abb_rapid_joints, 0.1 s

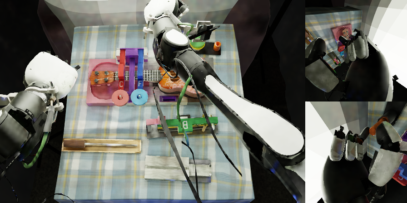R joints -12 -108 115 -62 -28 -29, 645 -46 87, 5 -3 -100, -97 -26 -4, 18, tips 41 96 69, 45 57 80, 26 79 3, 39 82 -12, 57 74 -22. L joints -3 -37 38 43 43 37, 408 239 174, -9 2 -100, 96 -25 -9, 38, tips 22 -105 82, 24 -45 87, 19 -76 14, 35 -76 4, 52 -75 -7. Camera 151 -9 869, 34 3 -94, 1 -100 -3
T_ROB_R: MoveAbsJ [-11.6,-108.2,115.1,-61.6,-27.9,-28.6], vmax, fine, tool0;
T_ROB_R: g_MoveTo 17.8;
T_ROB_R: Set_thumb [41.0,96.1,68.9];
T_ROB_R: Set_index [44.8,56.7,79.7];
T_ROB_R: Set_middle [25.8,79.3,3.4];
T_ROB_R: Set_ring [39.1,81.9,-12.1];
T_ROB_R: Set_little [56.7,73.7,-21.5];
T_ROB_L: MoveAbsJ [-3.1,-36.9,38.0,42.9,43.1,37.3], vmax, fine, tool0;
T_ROB_L: g_MoveTo 37.9;
T_ROB_L: Set_thumb [22.5,-104.7,81.6];
T_ROB_L: Set_index [23.5,-44.9,86.6];
T_ROB_L: Set_middle [18.7,-76.0,14.2];
T_ROB_L: Set_ring [35.1,-75.6,3.7];
T_ROB_L: Set_little [51.8,-74.8,-7.0];

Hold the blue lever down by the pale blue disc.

T_ROB_R: MoveAbsJ [-12.0,-108.4,115.5,-61.4,-27.5,-28.4], vmax, fine, tool0;
T_ROB_R: g_MoveTo 0.0;
T_ROB_R: Set_thumb [41.0,96.3,68.9];
T_ROB_R: Set_index [44.8,56.6,79.8];
T_ROB_L: g_MoveTo 43.6;
T_ROB_L: Set_thumb [22.5,-104.4,81.5];
T_ROB_L: Set_index [23.6,-45.3,86.5];
